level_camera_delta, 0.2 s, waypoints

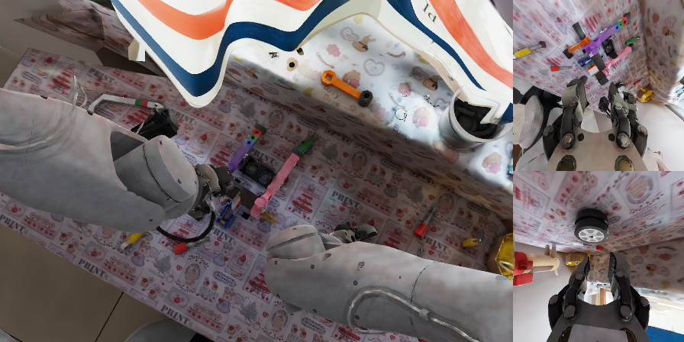R 185 949 87, 51 84 17, -35 2 94, 33. L -62 845 170, 26 95 17, 85 -31 43, 35. Camera 1030, 0 97 23, 100 0 0

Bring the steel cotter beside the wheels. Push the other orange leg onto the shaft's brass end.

R542499506498511496501 L519490501504510503501
